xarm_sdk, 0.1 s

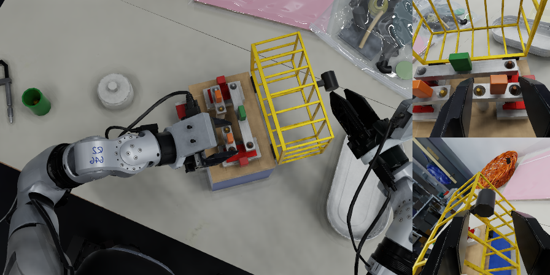R 412 -152 222, 63 77 -8, 56 -52 -64, 39. L 303 -12 167, 55 -72 -42, -81 -58 -7, 42. Camera 101 -53 940, 24 9 -97, 37 -93 0
right.set_servo_cartesian([412.0, -152.4, 222.4, -96.7, -49.6, -34.2])
right.set_gripper_position(403)
left.set_servo_cartesian([302.7, -11.7, 166.7, -170.1, -64.6, -63.5])
left.set_gripper_position(436)

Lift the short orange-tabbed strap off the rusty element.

right.set_servo_cartesian([412.2, -152.7, 222.2, -96.7, -49.6, -34.2])
right.set_gripper_position(413)
left.set_servo_cartesian([302.2, -12.9, 167.6, -170.7, -65.1, -63.1])
left.set_gripper_position(0)
